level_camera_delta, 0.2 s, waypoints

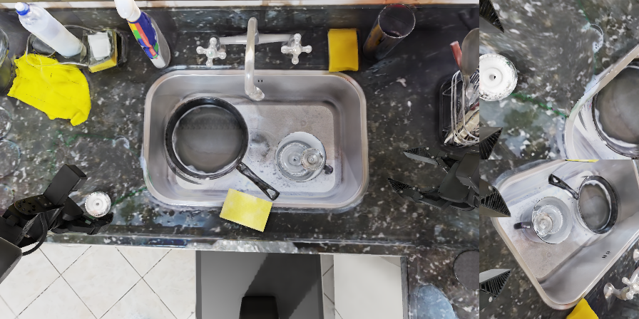R 310 736 78, -54 76 36, 54 -1 84, 67. L -401 811 2, 16 97 19, 76 0 -65, 108. Camera 1017, -6 99 13, 100 6 0

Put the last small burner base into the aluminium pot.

R500500500500500500501 L497507500499500500501
